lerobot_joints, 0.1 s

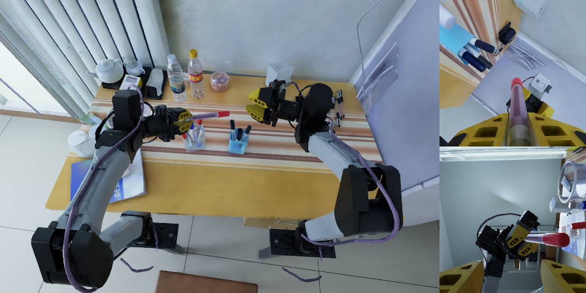R joints 7 88 52 38 -72 91, 346 -58 288, 19 98 1, 0 1 -100, 44. L joints -2 64 50 -20 50 -96, 301 124 257, 51 -78 -36, 62 5 78, 14. Camera -91 18 826, 47 1 -88, 5 -100 1
{"right_j1.pos": 7.3, "right_j2.pos": 88.4, "right_j3.pos": 51.6, "right_j4.pos": 37.9, "right_j5.pos": -71.8, "right_j6.pos": 91.5, "right_grip.pos": 46, "left_j1.pos": -1.9, "left_j2.pos": 63.6, "left_j3.pos": 50.3, "left_j4.pos": -20.3, "left_j5.pos": 49.9, "left_j6.pos": -96.2, "left_grip.pos": 14}

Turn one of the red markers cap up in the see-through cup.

{"right_j1.pos": 7.3, "right_j2.pos": 88.4, "right_j3.pos": 51.6, "right_j4.pos": 37.9, "right_j5.pos": -71.8, "right_j6.pos": 91.5, "right_grip.pos": 46, "left_j1.pos": -0.8, "left_j2.pos": 64.0, "left_j3.pos": 43.5, "left_j4.pos": 4.3, "left_j5.pos": 59.9, "left_j6.pos": -105.8, "left_grip.pos": 10}
